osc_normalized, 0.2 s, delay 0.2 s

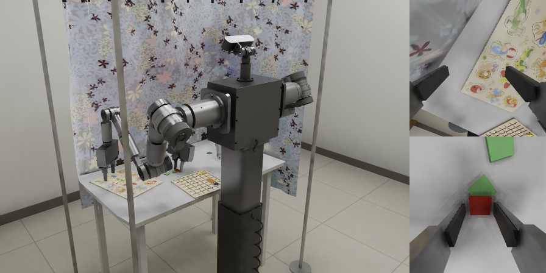R 454 31 16, 10 13 -99, 97 21 13, 35. L 467 428 100, 3 2 -100, 65 -76 0, 80. Camera -1029 1088 868, 72 -61 -34, -64 -76 0

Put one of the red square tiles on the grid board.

[-0.003, -0.001, -0.003, 0.000, 0.000, 0.000, 0.65, 0.000, 0.000, 0.000, 0.000, 0.000, 0.000, -1.00]
